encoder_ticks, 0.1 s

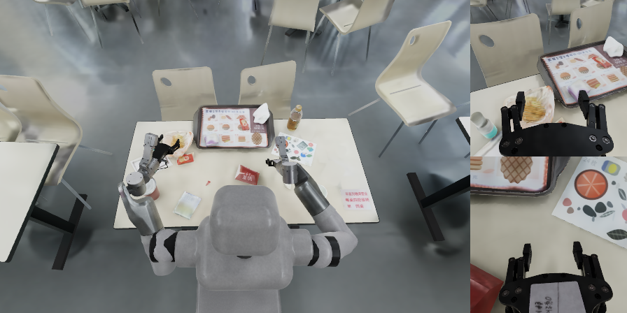R joints 16 36 -31 -114 82 53 -57, 471 -166 61, 63 10 -77, 15 -99 0, 55. L joints 5 14 -29 -126 -4 49 -47, 462 316 243, 92 -28 -26, -28 -96 1, 70. Camera -111 24 1198, 46 1 -89, 2 -100 1
2227,2452,1695,757,2985,2655,1395,55,2101,2203,1719,618,1999,2605,1518,70

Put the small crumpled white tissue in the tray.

2168,2509,1716,685,3041,2627,1348,56,2101,2203,1719,618,1999,2605,1518,70
